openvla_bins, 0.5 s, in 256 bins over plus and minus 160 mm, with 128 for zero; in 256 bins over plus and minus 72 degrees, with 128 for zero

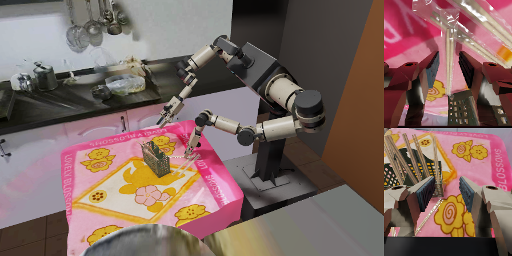R -188 -20 1664, -63 77 6, -52 -48 71, 36. L -35 159 1716, -38 75 54, -5 57 -82, 28. Camera 1125, 0 -83 -56

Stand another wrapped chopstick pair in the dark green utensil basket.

128 128 128 128 128 128 123 126 131 131 128 128 128 19
